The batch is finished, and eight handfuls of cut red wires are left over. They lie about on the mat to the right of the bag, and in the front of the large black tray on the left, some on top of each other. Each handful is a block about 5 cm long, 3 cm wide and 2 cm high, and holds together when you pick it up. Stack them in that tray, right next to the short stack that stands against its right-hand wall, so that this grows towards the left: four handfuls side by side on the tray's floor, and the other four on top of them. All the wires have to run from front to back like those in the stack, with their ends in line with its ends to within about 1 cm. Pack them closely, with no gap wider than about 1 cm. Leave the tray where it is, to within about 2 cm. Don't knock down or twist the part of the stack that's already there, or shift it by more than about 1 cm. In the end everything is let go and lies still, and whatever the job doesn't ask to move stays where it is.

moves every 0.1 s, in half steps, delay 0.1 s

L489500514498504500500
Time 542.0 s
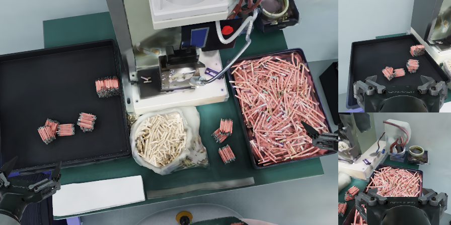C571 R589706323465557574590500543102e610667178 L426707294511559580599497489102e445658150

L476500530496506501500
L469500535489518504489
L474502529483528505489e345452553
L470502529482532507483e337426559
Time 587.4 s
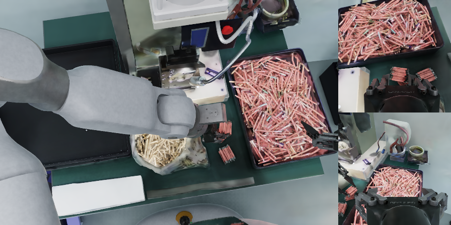C571 R589706323465557574590500543102e610667178 L537737320549586514509512401043e434610304

L440420482500494500490e423442454
L442438484
L448458486500498500490
L442476493500496500490
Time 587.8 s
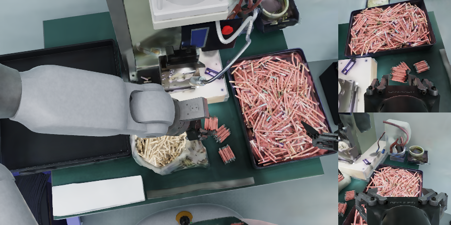C571 R589706323465557574590500543102e610667178 L526724319549586516512512401043e421599296

L442482495500496500490
L436490495498496500490
L431494498500496498490
L426496502500494500490
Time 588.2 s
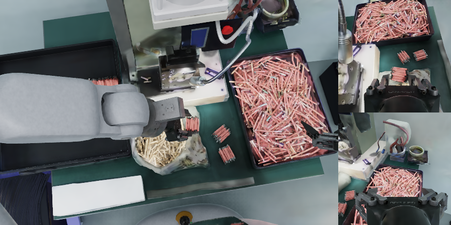C571 R589706323465557574590500543102e610667178 L513721318548586517515512402043e412595288

L449498498
L453496503500496498490
L440496506
L425498509500494500490
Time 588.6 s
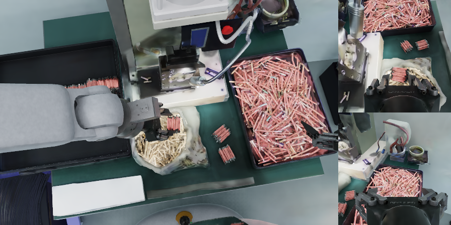C571 R589706323465557574590500543102e610667178 L501721318548586518517511402043e404594280

L449496512
L450496517500496500490e469504461
L439496520500496500490e466506455
L425496528502492500490
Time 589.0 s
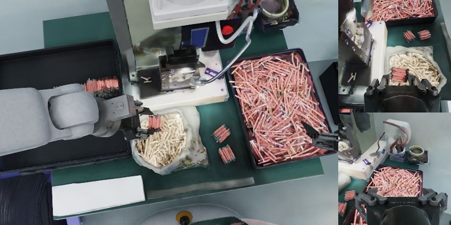C571 R589706323465557574590500543102e610667178 L489721319547586519520510403043e398593272

L449496520502494500490
L451498521
L442496525502496498490
L425498536502492500490
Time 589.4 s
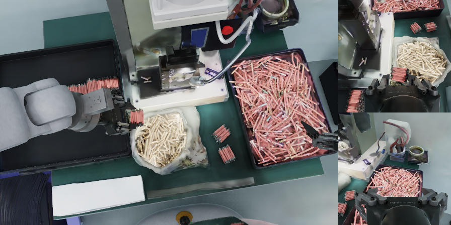C571 R589706323465557574590500543102e610667178 L478721323547586521523511403043e393593265

L448498526
L451496529502496500490
L443496531500494500490
L429498541500492500490
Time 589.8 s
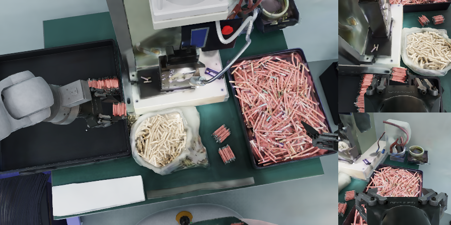C571 R589706323465557574590500543102e610667178 L467721328546586522526511404043e391594261

L449496533
L447496530502496500490e489510484
L442496533502496500490e489512484
L430498543502492500490
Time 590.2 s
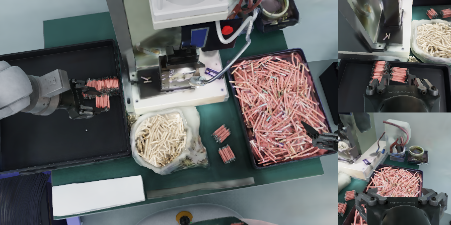C571 R589706323465557574590500543102e610667178 L456721334546586523528511405043e389595258

L451498531
L456500528
L456504526500496500490
L465504522
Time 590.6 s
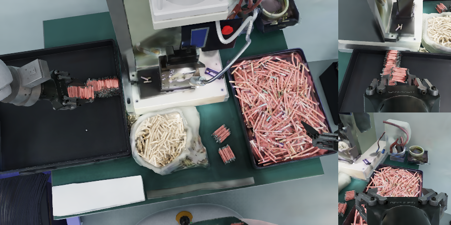C571 R589706323465557574590500543102e610667178 L445722339545586525531511406043e389596257

L476508520
L480514516500498498490
L476516518
L485508511
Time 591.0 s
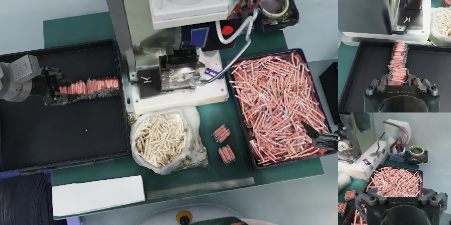C571 R589706323465557574590500543102e610667178 L440724343544586526533511406043e389597259

L496508509
L501512506
L501514504
L499510506
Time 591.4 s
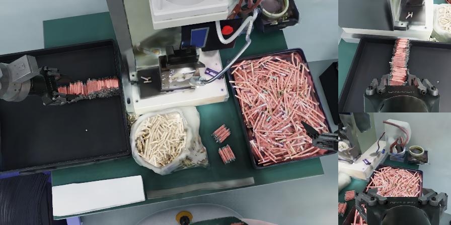C571 R589706323465557574590500543102e610667178 L438727343544586526533511406043e390599261

L500508508
L500510508
L501510506
L501506506
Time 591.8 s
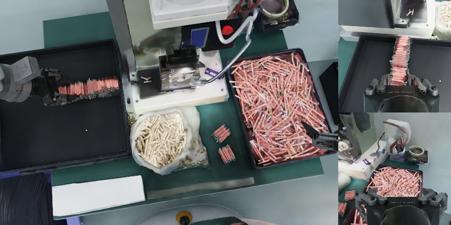C571 R589706323465557574590500543102e610667178 L438729344544586526533511406043e390600262

L501500504
L503496505
L501496504
L501496504
L501496504
L502498502
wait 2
L505500505
L510500510
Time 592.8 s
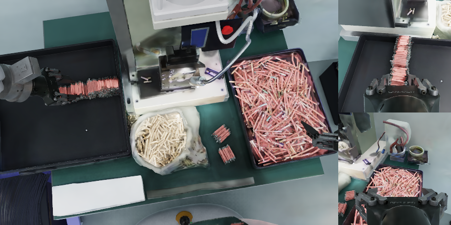C571 R589706323465557574590500543102e610667178 L438730345544586526534511406043e390600263

L509504508
L502508500
L496508497500500502514
L498504498500500502513
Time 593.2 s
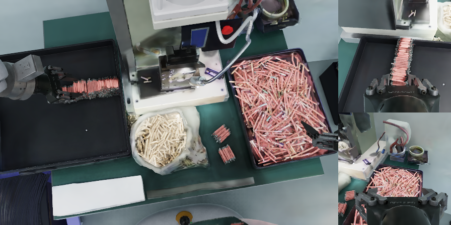C571 R589706323465557574590500543102e610667178 L440730346545586526534511406043e391601264

L498502498500500500511
L498502498
L498502498
L498502498
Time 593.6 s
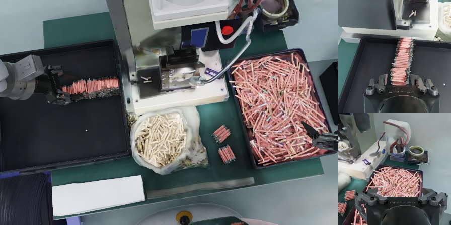C571 R589706323465557574590500543102e610667178 L440730346544586527534512407055e391600264

hold
L505480495
L512458492
L531452488498498500500
L546460483496496501500
L558476475496496499500
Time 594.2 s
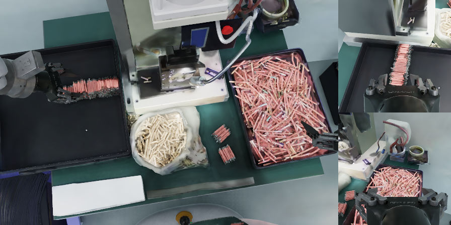C571 R589706323465557574590500543102e610667178 L443724345543586526535511407055e390597261

L562484476498496500500
L567494471496496499500
L575494470496496499500
L578496469496496499500
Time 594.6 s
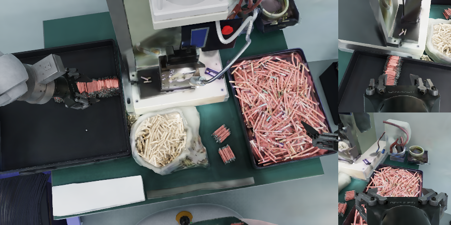C571 R589706323465557574590500543102e610667178 L454721340542587526539509408055e390595261

L556498474e501508504
L554500474496498499496e501510506
L560502473496494499500
L578500467496496499500
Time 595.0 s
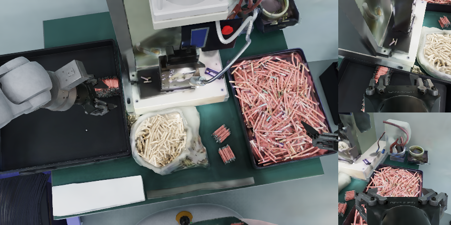C571 R589706323465557574590500543102e610667178 L465721336541588526542507410053e391596262

L556500473
L554498474496498499500
L560500473496494499500
L576500466496498499500
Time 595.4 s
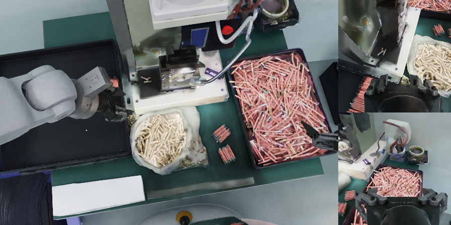C571 R589706323465557574590500543102e610667178 L477721331540588526546505411051e393597267

L553500472e524490531
L552498474496498499500e528486534
L558498475496494501500
L574498468496496499500
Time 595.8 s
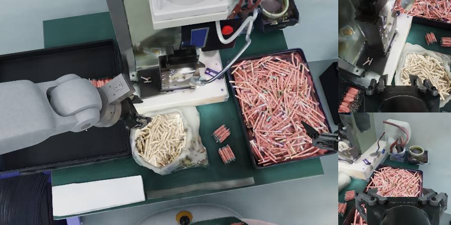C571 R589706323465557574590500543102e610667178 L488721326539589525549503413051e398596273

L552500474
L550502473496498499500e535490538
L560502473496496501500e547488548
L574498468498498500500
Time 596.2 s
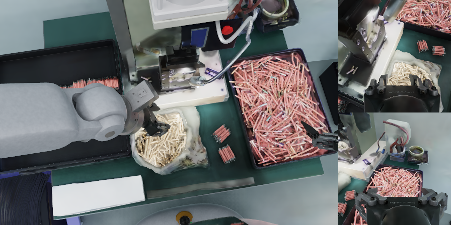C571 R589706323465557574590500543102e610667178 L500721321538589524552500415051e404596281

L549498477498498500500
L546500474496498499500
L551500478496496499500e546496538
L562506474496496499500e555502544
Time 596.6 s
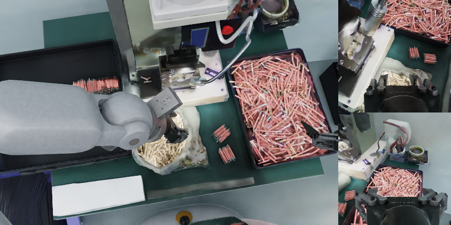C571 R589706323465557574590500543102e610667178 L510721317538590523554499416051e412597288

L559510479498496500500
L558520485496496499500
L557526491496496499500
L551534502498496498500
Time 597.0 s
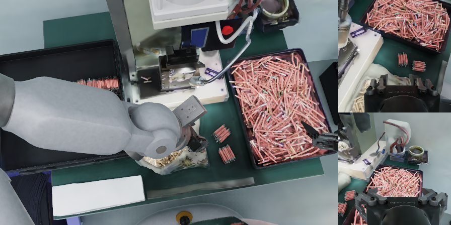C571 R589706323465557574590500543102e610667178 L522724313537590522557496418051e422600297

L542538504498496498500
L525528507
L521522508498496500500
L516522509
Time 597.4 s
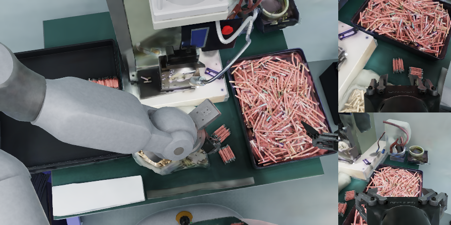C571 R589706323465557574590500543102e610667178 L529730313537590521559495419051e429607302

L515524507
L513518509500496500500
L511516506
L509512504
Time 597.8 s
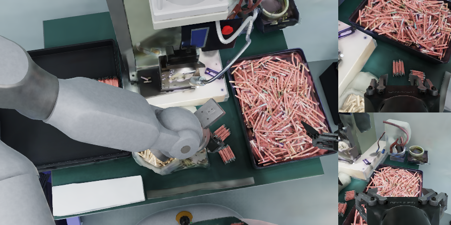C571 R589706323465557574590500543102e610667178 L532735314537590521560494421051e432610303

L507510505
L507510505498498500500
L509512504
L510510502
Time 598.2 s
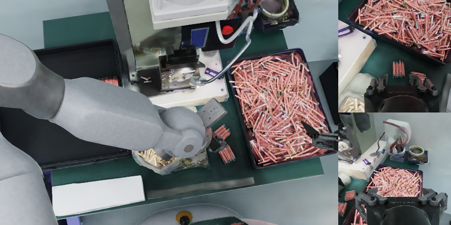C571 R589706323465557574590500543102e610667178 L533737315537591521561494421051e434612304

L506504499
hold
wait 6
L509518506
L516536511500496500500
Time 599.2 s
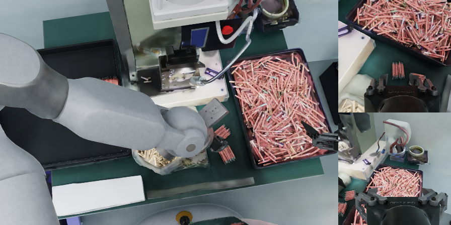C571 R589706323465557574590500543102e610667178 L534738315537591521561493421051e435614305

L514538511500496500491
L508534510500498500491
L502520509500500500463
L500508502500500502467
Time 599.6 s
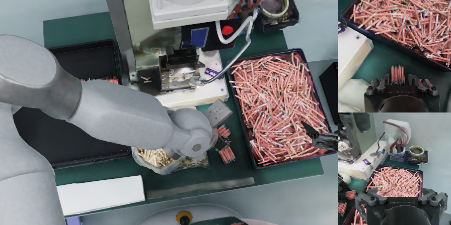C571 R589706323465557574590500543102e610667178 L537744317537590521563493422040e438619306

L498502502502500502477
L498502500502500500486
L498502500500500500486
L496502499500500500486
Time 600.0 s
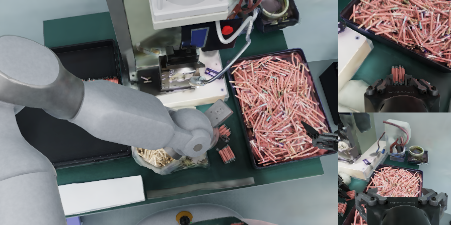C571 R589706323465557574590500543102e610667178 L538745317537590522563493422026e439619306

L492470498500498500490
L488438498500496500490
L487408504502488500490
L481398502502480500490
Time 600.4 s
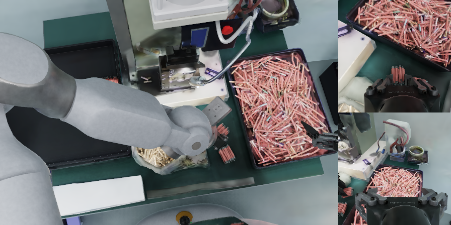C571 R589706323465557574590500543102e610667178 L535737317536591523565493425026e435614305

L469418504500480498490
L458438508500484498490
L445464511500484500490
L446476514502486498490
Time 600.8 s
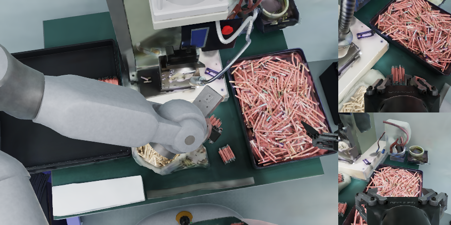C571 R589706323465557574590500543102e610667178 L528723318532591527575493434026e427606300

L438490516502484498490
L431496519502482500490
L446496516500486500490
L448496516500486500490
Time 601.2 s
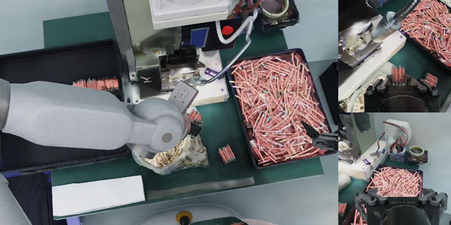C571 R589706323465557574590500543102e610667178 L515721321529591531582493443026e417603294

L438496516500484500490
L429498518502482500490
L450498515502488500490
L450498515502488500490
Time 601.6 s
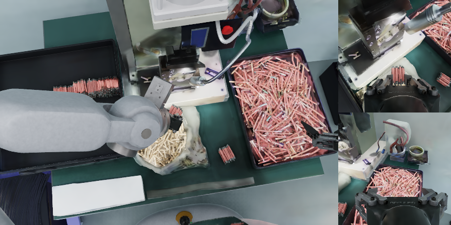C571 R589706323465557574590500543102e610667178 L503721324525591534588493453026e408602287

L439496518502484498490
L429498520500482498490
L452496515500488500490
L450496517502488500490
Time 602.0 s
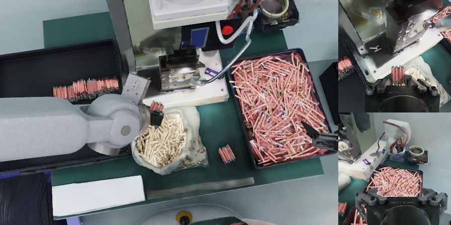C571 R589706323465557574590500543102e610667178 L491721327522591536592493462026e401602279

L437496520502484500490e464506456
L425500520500482500490
L450498517500488500490
L449498518502486500490
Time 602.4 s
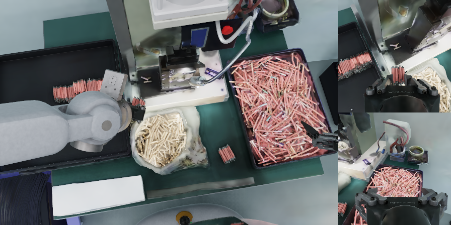C571 R589706323465557574590500543102e610667178 L479721330518591538596493471026e395603272

L439496520502484500490
L424498524502482500490
L447496518502486500490
L447498518500486500490
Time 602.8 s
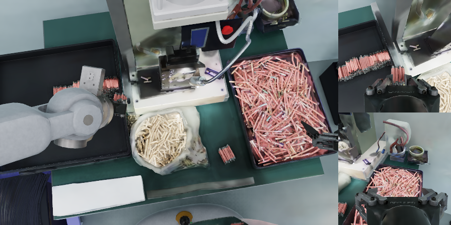C571 R589706323465557574590500543102e610667178 L468721333514591540598493482026e391603265

L437496520500484500490
L422498525502482500490
L447498518502488500490
L447498518502486500490
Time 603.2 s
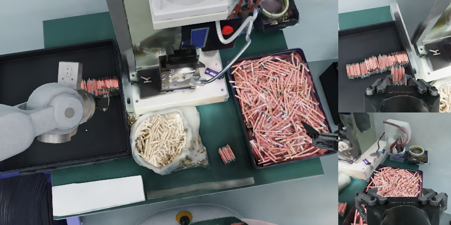C571 R589706323465557574590500543102e610667178 L456721336510591541599493492026e387604258

L437496520502484500490
L422496523500482500490
L445496518500486500490
L449498518502488500490
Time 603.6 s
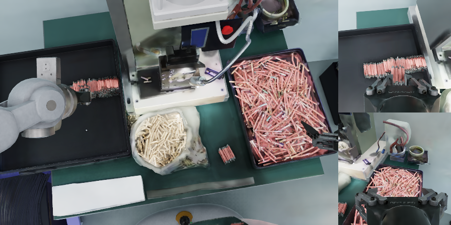C571 R589706323465557574590500543102e610667178 L444721339505591542600493502026e385604253

L448502516502488500490
L458502514502490500490
L471508513502492500490
L471514513500492500490
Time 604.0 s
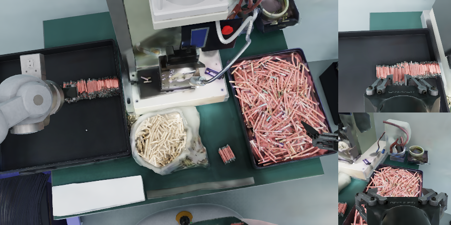C571 R589706323465557574590500543102e610667178 L436722341502591542599493509026e384605250

L469518510500490500490
L480512508502494500490
L491514504
L495514505
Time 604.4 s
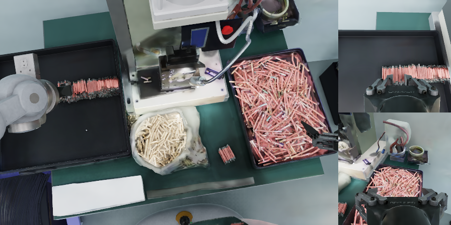C571 R589706323465557574590500543102e610667178 L432725343501590543599493514026e384606251

L497514505
L499512506
L497512505
L497512504
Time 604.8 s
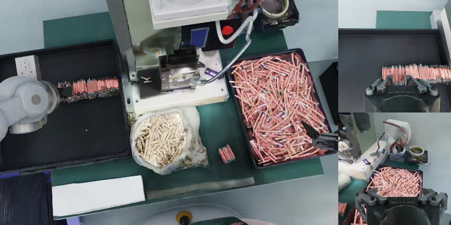C571 R589706323465557574590500543102e610667178 L431728343501590543599493514026e385607252

L497512505
L497508504
L497504504
hold
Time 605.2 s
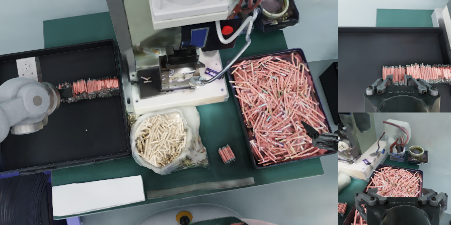C571 R589706323465557574590500543102e610667178 L431730343500590543599493514026e385607253

hold
hold
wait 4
L505500503
L509500504
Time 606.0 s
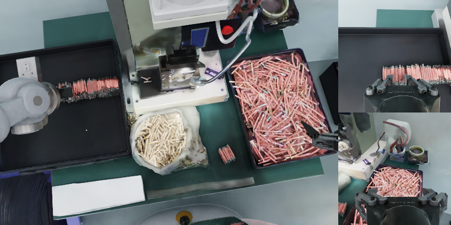C571 R589706323465557574590500543102e610667178 L431730344500590543599493514026e385607254

L508502502
L502504500
L500504500500498500514
L500502502500498500505
